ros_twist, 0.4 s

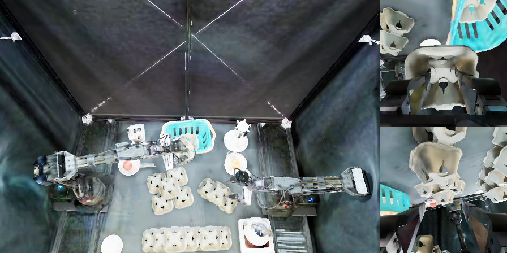R 1 -194 160, 1 78 -62, -97 16 18, 60. L 144 7 247, 23 -75 -62, 97 19 14, 42. Camera -223 -3 1254, 44 -1 -90, 2 -100 2

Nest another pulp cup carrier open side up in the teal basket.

right_twist: {linear: {x: -0.001, y: -0.042, z: -0.050}, angular: {x: -0.38, y: 0.10, z: -0.09}}
right_gripper: {position: 0.061}
left_twist: {linear: {x: 0.189, y: -0.025, z: -0.064}, angular: {x: 1.12, y: 0.33, z: 0.09}}
left_gripper: {position: 0.061}
